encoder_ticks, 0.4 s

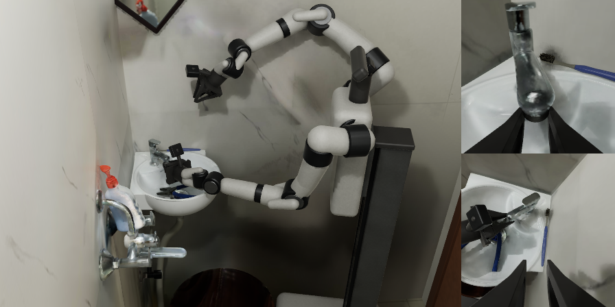R joints -122 27 -109 -80 128 33 15, 520 -107 283, 64 0 -77, 32 -91 27, 19. L joints -2 -12 -8 -86 -19 10 -39, 631 -56 21, 69 -70 -19, -72 -69 -3, 21. Camera 159 1513 1181, 12 -82 -56, -99 -15 0
659,2356,804,1137,3503,2421,2224,19,2031,1907,1958,1068,1837,2167,1607,21

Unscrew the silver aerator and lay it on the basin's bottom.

659,2356,804,1137,3503,2421,2224,20,1857,1927,2047,1329,1874,2016,1378,0
